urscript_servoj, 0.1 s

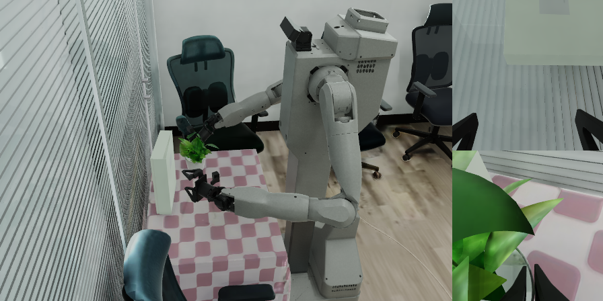R joints 5 -44 17 91 -41 -19 15, 563 -314 91, 71 43 -56, 42 -89 -15, 7. L joints -4 37 -12 -102 -53 -28 2, 584 192 290, 71 -71 -4, -5 1 -100, 89. Camera 564 1581 1384, -9 -82 -56, -99 11 0
servoj([0.0907, -0.7619, 0.3010, 1.5802, -0.7173, -0.3350, 0.2585]) # right
rq_move(234) # right
servoj([-0.0650, 0.6493, -0.2062, -1.7788, -0.9330, -0.4873, 0.0293]) # left
rq_move(4) # left

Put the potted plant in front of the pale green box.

servoj([0.1021, -0.7706, 0.2706, 1.6139, -0.7459, -0.3790, 0.2667]) # right
rq_move(255) # right
rq_move(0) # left
